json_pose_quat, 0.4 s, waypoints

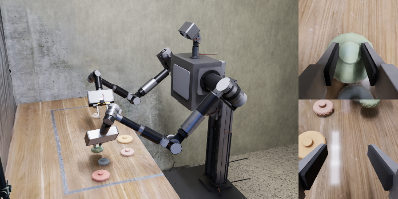R 634 -45 144, 4 71 -70, 100 -5 1, 44. L 715 172 75, 10 -65 -75, -99 -14 -2, 24. Base. Head 0 46. Camera 933 1596 849, -32 -88 -34, -94 34 0
{"right": {"position": [0.634, -0.045, 0.144], "rotation": [0.264, -0.667, -0.636, -0.283], "gripper": 0.044}, "left": {"position": [0.715, 0.172, 0.075], "rotation": [0.227, 0.703, -0.617, 0.271], "gripper": 0.024}, "base": [0.000, 0.000, 0.000], "head": [0.000, 0.799]}

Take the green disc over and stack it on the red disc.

{"right": {"rotation": [0.264, -0.668, -0.636, -0.283], "gripper": 0.042}, "left": {"position": [0.738, 0.319, 0.072], "rotation": [0.238, 0.711, -0.598, 0.284], "gripper": 0.000}, "head": [0.000, 0.798]}
